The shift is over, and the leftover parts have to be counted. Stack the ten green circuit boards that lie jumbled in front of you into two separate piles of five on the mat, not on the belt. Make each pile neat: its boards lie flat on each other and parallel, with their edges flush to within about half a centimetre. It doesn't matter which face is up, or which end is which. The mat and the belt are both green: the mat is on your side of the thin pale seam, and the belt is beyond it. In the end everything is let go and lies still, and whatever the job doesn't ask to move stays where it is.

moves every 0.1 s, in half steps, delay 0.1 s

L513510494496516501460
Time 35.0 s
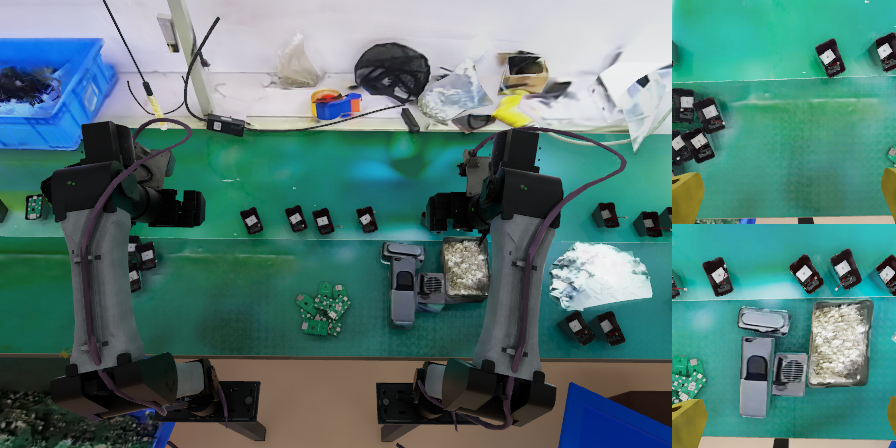C557 R562653356498589546600502501094 L426652357500588547600500500094

L528520490490534501460
L560544477484554502477
L589564468480568502500
L613582458478582504500
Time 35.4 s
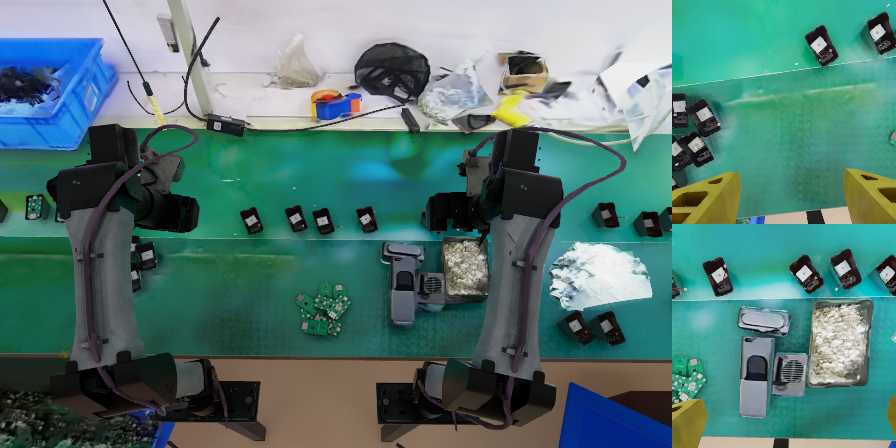C557 R562653356498589546600502501094 L430657356505591542599501485053

L615576453481588505500
L615570453486592508500
L613568459486594510500
L612572462489596513500
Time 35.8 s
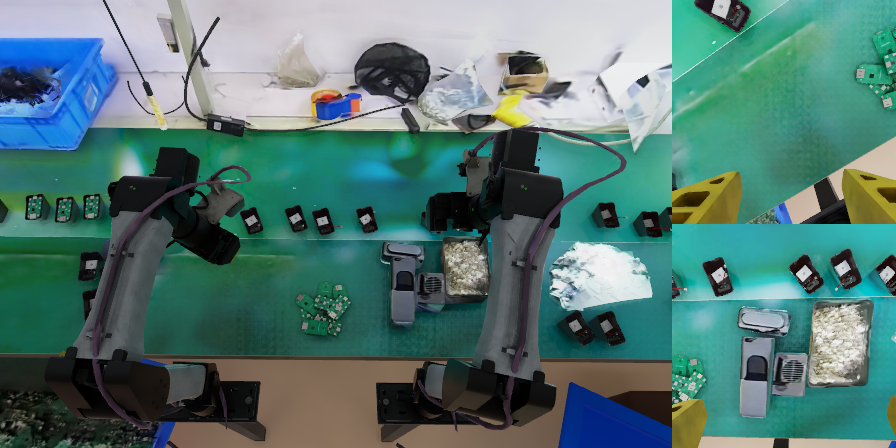C557 R562653356498589546600502501094 L451673347517597519578498438053

L609576465490596515500
L605582466491594521500
L603584469494590523500
L600582472498586523500
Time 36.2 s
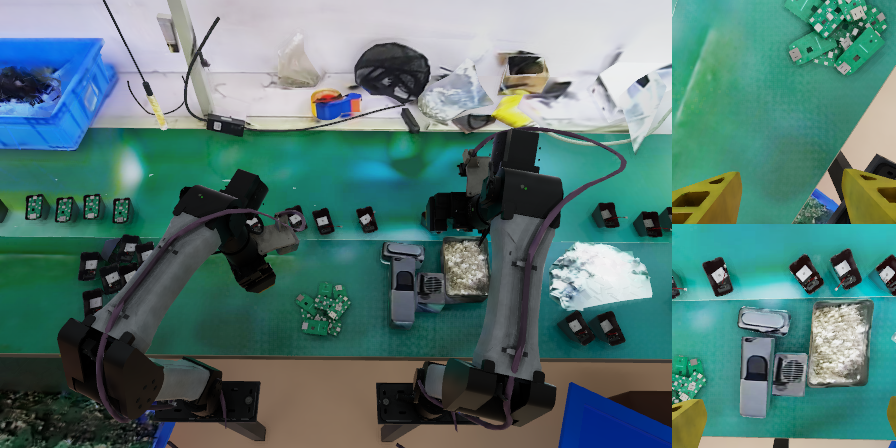C557 R562653356498589546600502501094 L467684340515599504543497410053

L597582476503582524500
L592584480507574523500
L588586481508568523500
L573578486511550516500
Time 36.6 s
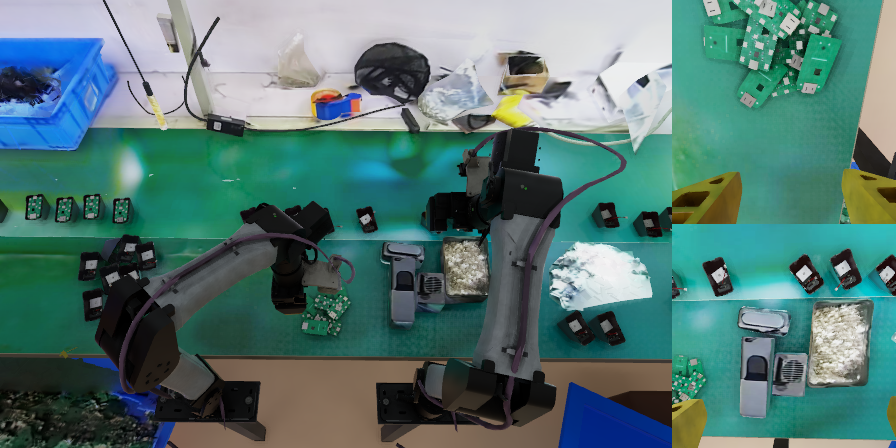C557 R562653356498589546600502501094 L486700333501600498495498400053

L562568491510536512500
L549548488505520503500
L543534484499510496500
L523520492
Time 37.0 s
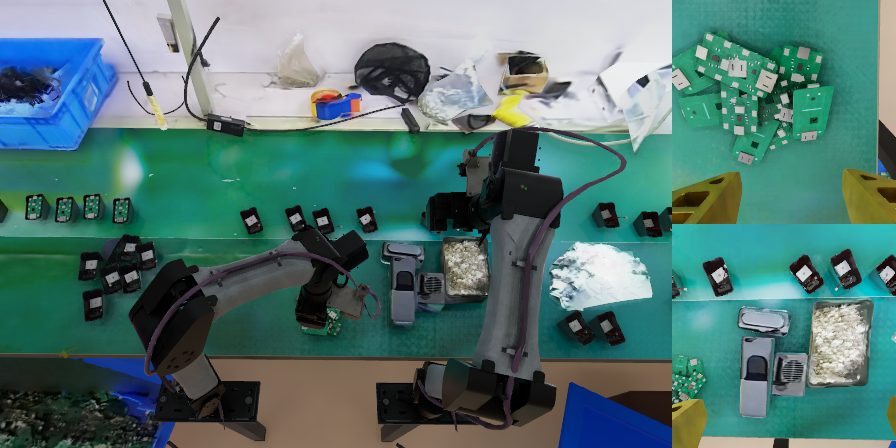C557 R562653356498589546600502501094 L494708331498600501480501402053

L506510500495496497500
L498506501496494499500
L497506497494496502500
L496506495494496502500
L496506495494496502500
L495506495494496502500
L496504495494496502500
L496504495494496502500
L496506495494496502500
L495506495494496502500
L495506495494496502500
L496506495494496502500
L496506495494498502500
L496506495494498502500
L496504495494498502500
L496504495494498502500
L496504495494498502500
L496504495494498502500
L496504495494498502500
L496504495
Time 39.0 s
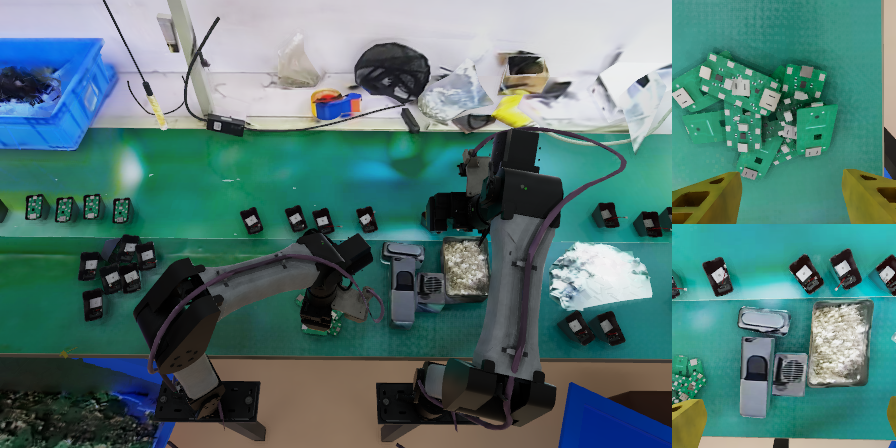C557 R562653356498589546600502501094 L496710331499600501479501402053

L497502497
hold
hold
L495506491501498498500
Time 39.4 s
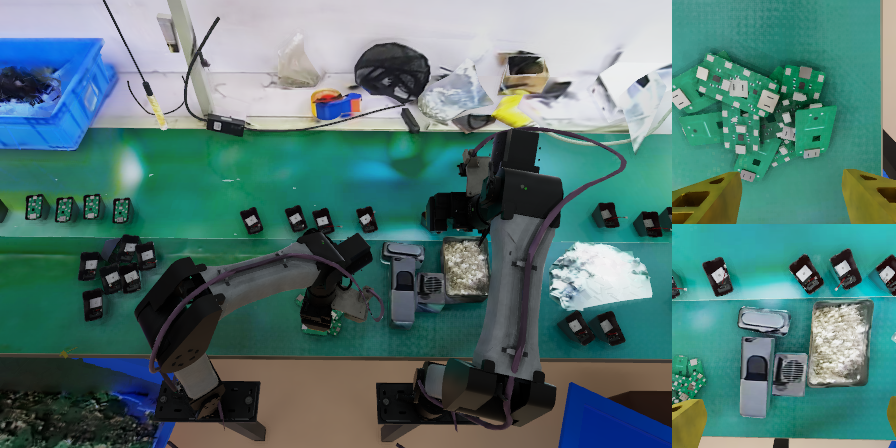C557 R562653356498589546600502501094 L496710331499600500479500402053

L494514485502500493500
L489526476505500488500
L492524473511500480500
L501526481514500475500
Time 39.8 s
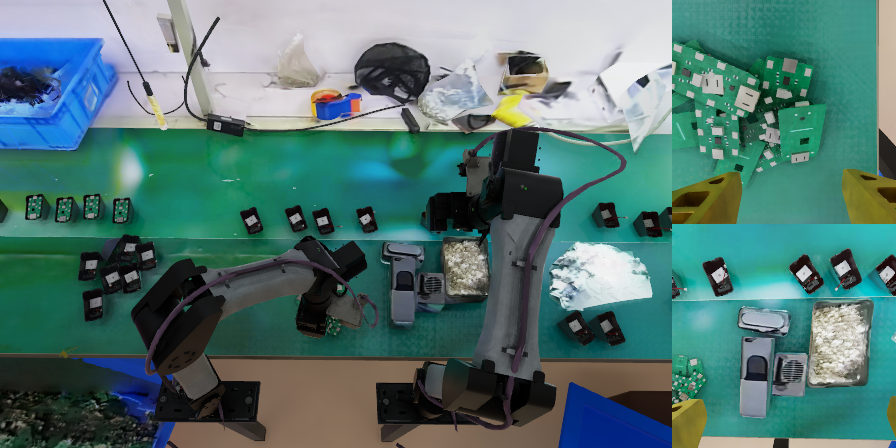C557 R562653356498589546600502501094 L492716328500600499480499402053

L511530487514502475500
L517528501511498480500
L518524513510496485500
L519514515509496487500
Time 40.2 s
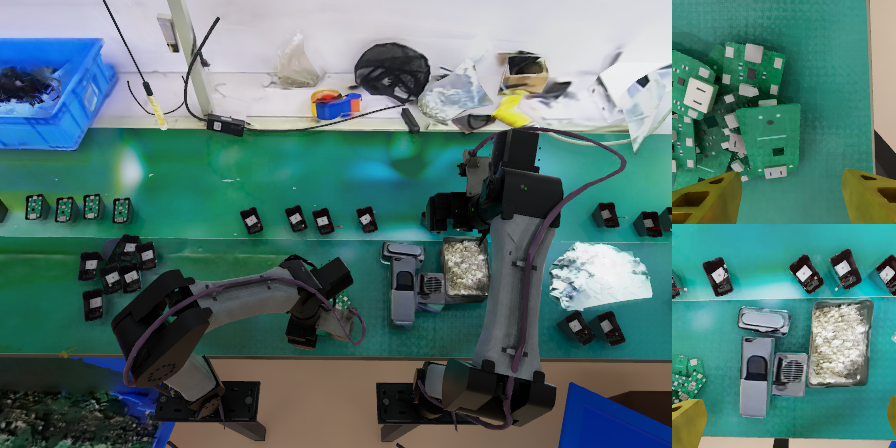C557 R562653356498589546600502501094 L490721325504600502481503402053

L516512512507498490500
L510512507505498495500
L507514504
L505514503501500498490
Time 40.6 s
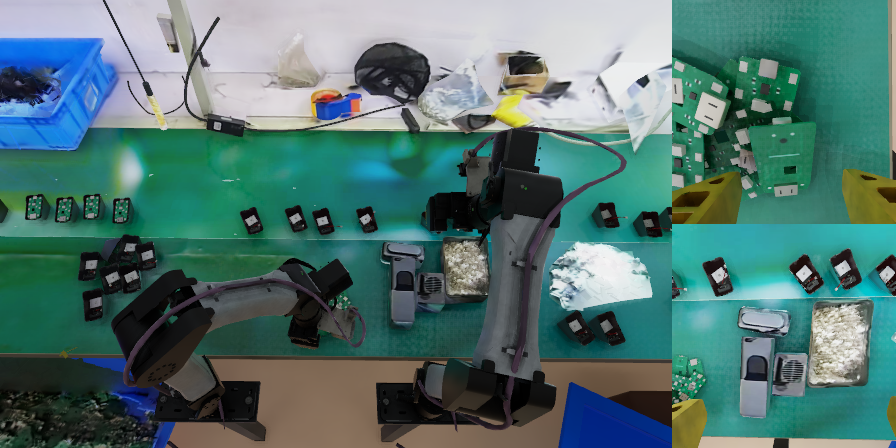C557 R562653356498589546600502501094 L491723326508600505482506402053

L504512501501500498490
L504510501501500498495
L505508503
L502506501
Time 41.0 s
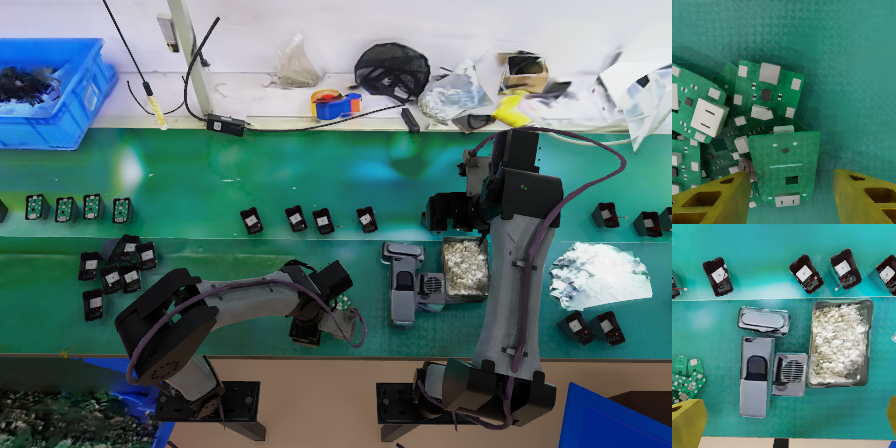C557 R562653356498589546600502501094 L492725326509599505482506402043

L502504499
hold
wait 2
L502504499
L502506501
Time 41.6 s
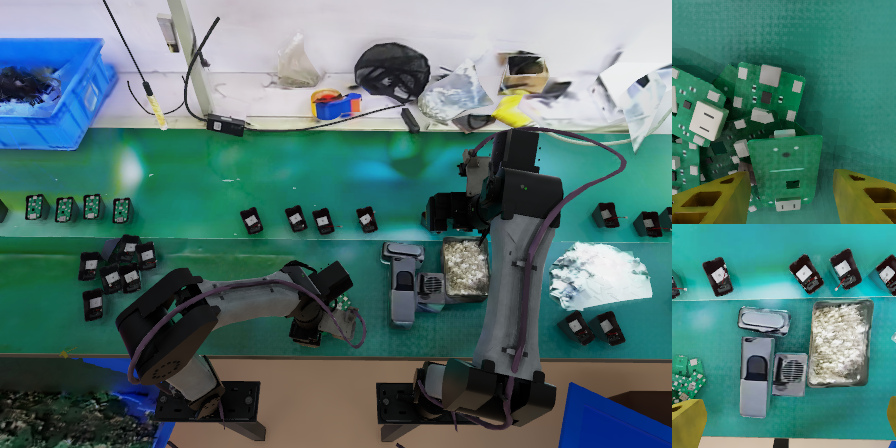C557 R562653356498589546600502501094 L492725326509599505482507402043

L502506501
L502504501
L502502499500500500481
L502502499500500500481
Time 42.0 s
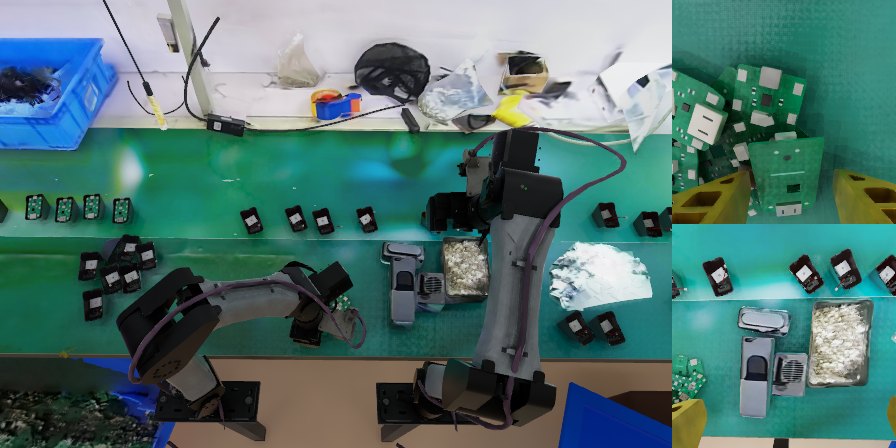C557 R562653356498589546600502501094 L492726327509599506482507402039

L499502498500500500489
L496502495499500502495
L496502495499500502495
L496502495499500502495
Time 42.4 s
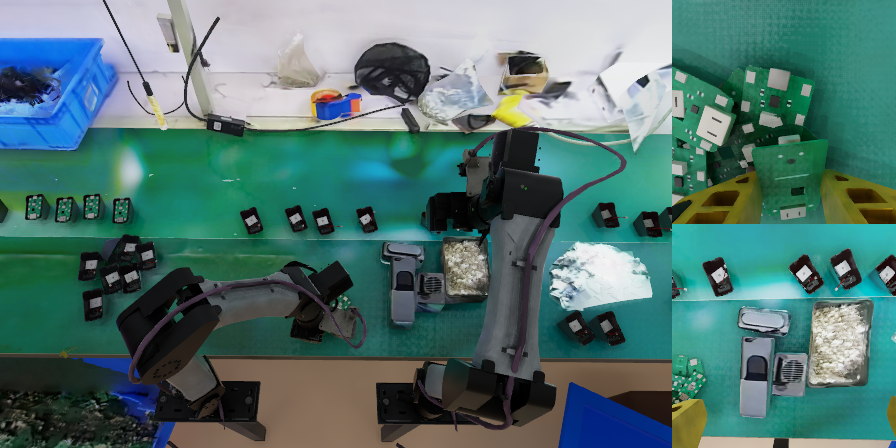C557 R562653356498589546600502501094 L492726327510599506482508402029

L496502495499500502505
L496502495
L496502495
L496502495
L495502497
L497502497
L497502497
L497502497
L498502499
L497502497
L497502497
L497502497
L497502497
L497502497
L497502497
hold
L498484499
L498466499
L476442511497480505500
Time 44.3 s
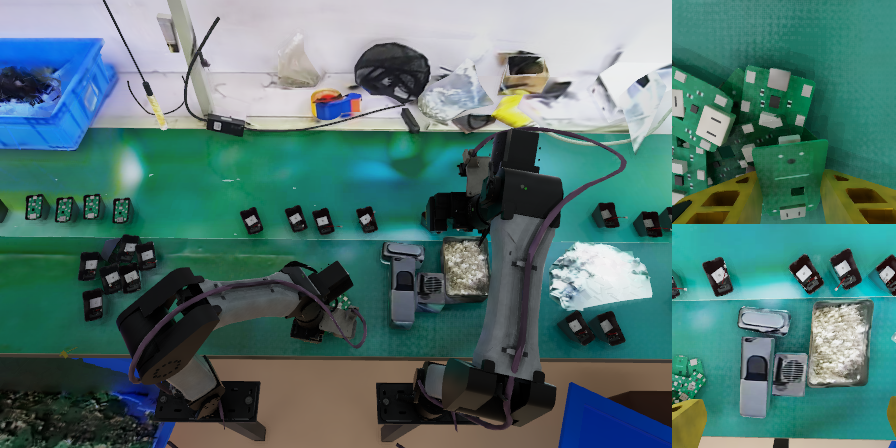C557 R562653356498589546600502501094 L492726327509599506483507402029

L457422525496460507500
L441426548496430507500
L419444560493408512500
L402468559486390516500
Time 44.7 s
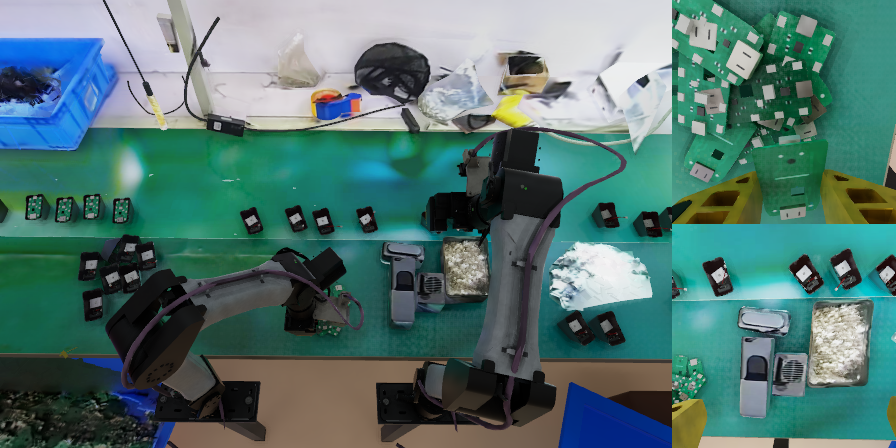C557 R562653356498589546600502501094 L485719330504600503503503400029

L397480554480382518500
L402484559477378515500
L409484561477376508500
L413486566482384503500
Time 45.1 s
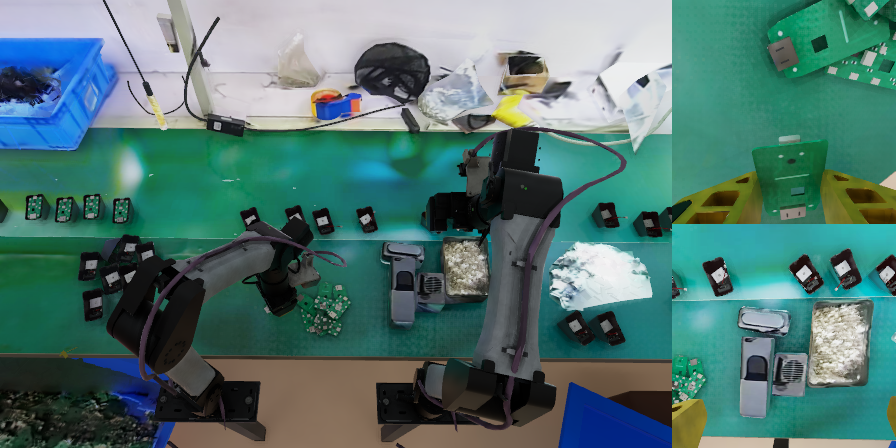C557 R562653356498589546600502501094 L469717339496600491560495420029

L414488570485392500500
L419500567489420499500
L424512563496444499500
L444522529494472502500
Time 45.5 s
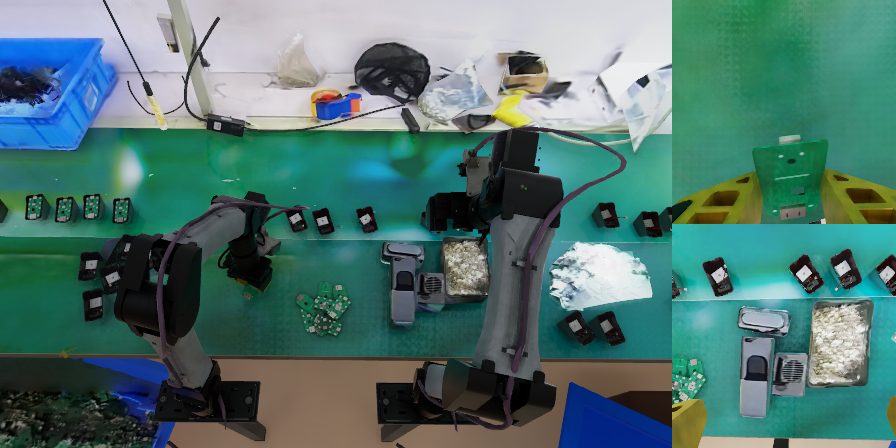C557 R562653356498589546600502501094 L453719350501598482593492463029

L457530504493488504500
L485518500498496499500
L500508500500498494500
L504500507502500493500
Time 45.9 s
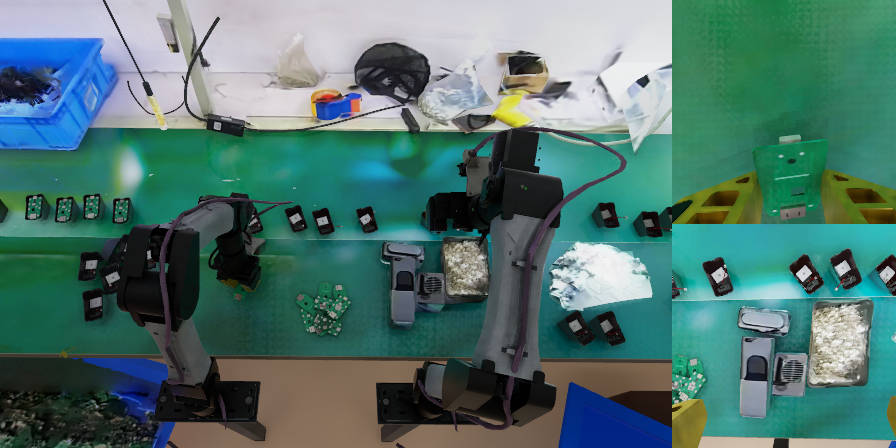C557 R562653356498589546600502501094 L448723349503597476596491473029

L503496512504500493500
L501496510
L499498511
L496496509
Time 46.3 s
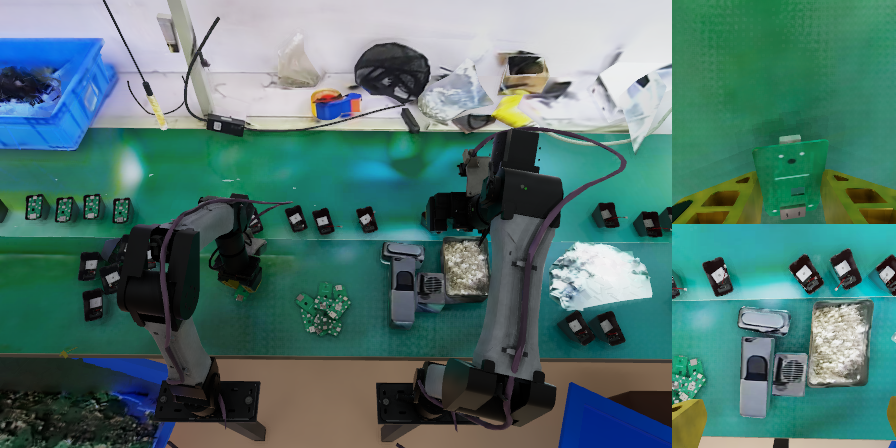C557 R562653356498589546600502501094 L449723349505597476596489473029

L496496509
L496496509
L496496509
L496496509
L496496509
L496496509
L496496509
L498496509
